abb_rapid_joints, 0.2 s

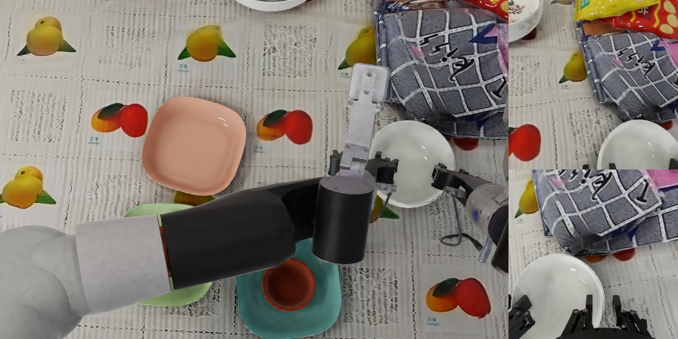R joints 30 69 -54 -110 114 21 -48, 440 -290 61, 53 5 -85, -19 -97 -17, 25. L joints -58 -4 86 -71 -110 12 62, 460 -168 61, 54 -24 -81, -18 -97 17, 25. Camera 172 -17 981, 28 1 -96, 3 -100 0
T_ROB_R: MoveAbsJ [29.9,68.7,-53.6,-110.4,113.9,21.0,-47.8], vmax, fine, tool0;
T_ROB_R: g_MoveTo 25.1;
T_ROB_L: MoveAbsJ [-57.9,-3.7,86.2,-70.8,-110.4,11.7,62.1], vmax, fine, tool0;
T_ROB_L: g_MoveTo 25.0;

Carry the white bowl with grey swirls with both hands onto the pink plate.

T_ROB_R: MoveAbsJ [30.0,67.7,-54.0,-109.2,113.0,21.2,-47.4], vmax, fine, tool0;
T_ROB_R: g_MoveTo 25.4;
T_ROB_L: MoveAbsJ [-57.9,-4.5,86.6,-68.8,-110.1,11.9,60.9], vmax, fine, tool0;
T_ROB_L: g_MoveTo 25.3;
